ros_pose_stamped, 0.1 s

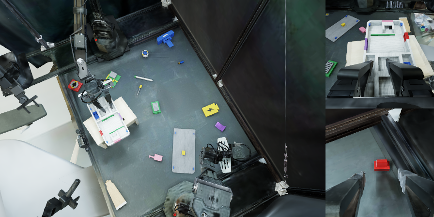R 312 -375 40, 75 -32 -57, -39 -92 0, 39. L -133 53 164, 3 -82 -58, -100 -5 1, 23. Camera -40 -298 1037, 13 27 -95, 90 -44 0
right_pose: {position: {x: 0.3120, y: -0.3748, z: 0.0399}, orientation: {x: 0.869, y: -0.177, z: 0.453, w: 0.094}}
right_gripper: {position: 0.0394}
left_pose: {position: {x: -0.1328, y: 0.0532, z: 0.1643}, orientation: {x: 0.643, y: -0.612, z: 0.331, w: 0.320}}
left_gripper: {position: 0.0228}

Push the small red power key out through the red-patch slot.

right_pose: {position: {x: 0.3144, y: -0.3769, z: 0.0355}, orientation: {x: 0.869, y: -0.179, z: 0.451, w: 0.099}}
right_gripper: {position: 0.0380}
left_pose: {position: {x: -0.1321, y: 0.0541, z: 0.1606}, orientation: {x: 0.644, y: -0.614, z: 0.331, w: 0.316}}
left_gripper: {position: 0.0215}
